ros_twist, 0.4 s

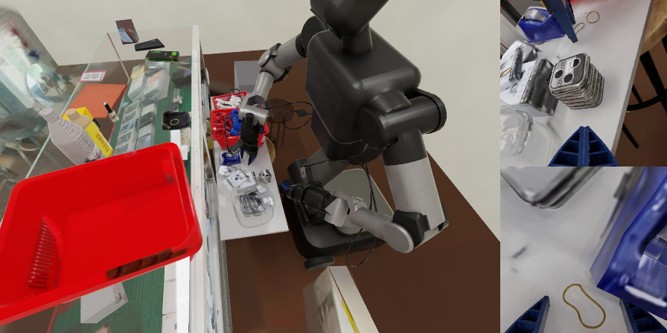R 291 -170 13, 16 8 -98, 42 -91 0, 55. L 166 45 65, 48 -76 -44, -85 -27 -45, 0. Camera 424 535 938, -13 -57 -81, -98 22 0

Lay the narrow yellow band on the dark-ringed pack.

right_twist: {linear: {x: 0.000, y: -0.001, z: 0.000}, angular: {x: 0.00, y: -0.01, z: 0.00}}
right_gripper: {position: 0.012}
left_twist: {linear: {x: 0.000, y: 0.000, z: 0.000}, angular: {x: 0.00, y: 0.00, z: 0.00}}
left_gripper: {position: 0.000}
